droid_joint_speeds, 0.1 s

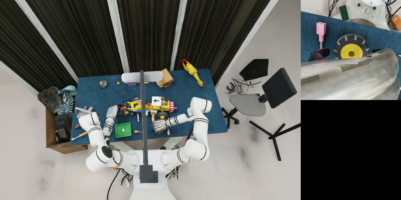R joints 73 -82 -26 -81 63 -62 166, 260 -79 49, 0 0 -100, -22 98 0, 90, tips -9 67 143, -17 146 151, -18 82 83, -33 77 73, -53 77 67. L joints -63 -97 32 -99 30 101 -21, 399 182 98, 26 -74 -63, 97 20 16, 22, tips -5 94 135, 14 114 158, 19 77 104, 39 77 99, 54 76 80. Camera -154 7 1356, 45 -3 -89, -6 -100 0

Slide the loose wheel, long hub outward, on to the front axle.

[-0.03, -0.06, 0.00, 0.09, -0.01, -0.02, 0.02, 0.02, 0.000, 0.000, 0.000, 0.000, 0.000, 0.000, 0.000, 0.000, 0.000, 0.000, 0.000, 0.000, 0.000, 0.000, 0.000, 0.00, 0.00, 0.00, 0.00, 0.00, 0.00, 0.00, 0.71, 0.000, 0.000, 0.000, 0.000, 0.000, 0.000, 0.000, 0.000, 0.000, 0.000, 0.000, 0.000, 0.000, 0.000, 0.000]
